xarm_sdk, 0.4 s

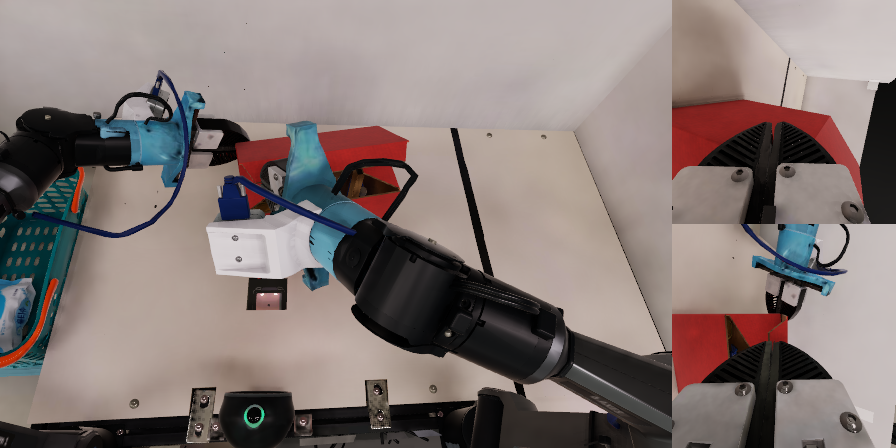R 259 16 327, 72 39 -58, 59 11 80, 0. L 406 71 215, 36 -84 -41, 16 -38 91, 0. Camera 2 -1 711, 47 -12 -88, -5 -99 10
right.set_servo_cartesian([259.4, 15.6, 326.5, 125.9, -8.5, 112.5])
right.set_gripper_position(0)
left.set_servo_cartesian([405.6, 71.0, 215.2, 114.3, -0.4, 23.1])
left.set_gripper_position(0)

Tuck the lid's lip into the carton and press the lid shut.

right.set_servo_cartesian([264.4, 19.9, 321.5, 126.0, -8.4, 112.6])
left.set_servo_cartesian([405.7, 71.2, 215.2, 114.3, -0.4, 23.1])
